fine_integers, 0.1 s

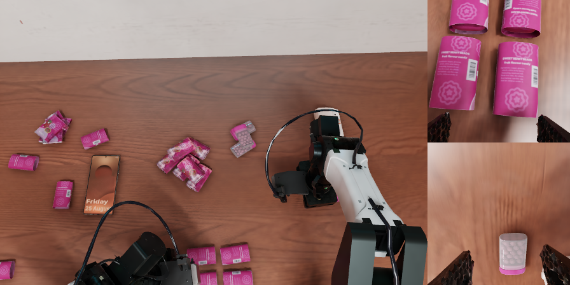R 295 -288 81, -2 -4 -100, 100 7 -2, 54. L 123 24 48, 6 -60 -80, -99 -10 0, 60. Camera 53 -43 920, 42 -2 -91, -3 -100 0
29454,-28753,8104,21330,22884,-692,5358,12271,2376,4775,19532,-17614,6598,6005

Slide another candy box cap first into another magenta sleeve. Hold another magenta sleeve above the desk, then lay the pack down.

30544,-32150,7739,20786,21897,-2359,5468,18160,5780,8409,19666,-17426,7124,6072
